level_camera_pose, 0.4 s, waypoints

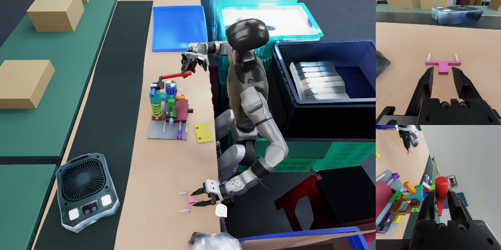R -15 704 822, -28 5 -96, -25 -97 2, 20. L 27 929 365, -90 40 -13, -14 0 99, 35. Camera 948, 0 79 61, 100 0 0
R496676456472505404475403502020 L507732341410540487486500599035

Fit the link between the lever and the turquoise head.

R496676456471505404475403502000 L505733341410541487486500599036
